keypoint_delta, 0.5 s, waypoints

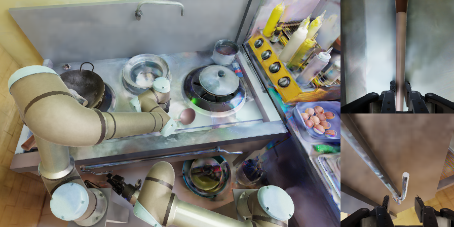R -330 1061 241, -86 1 52, -20 91 -35, 44. L -37 925 531, -1 100 0, -11 0 99, 17. Camera 944, 1 85 53, 100 -1 0

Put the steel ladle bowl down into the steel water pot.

R500500500500500500500500500 L500455503502499483498500517
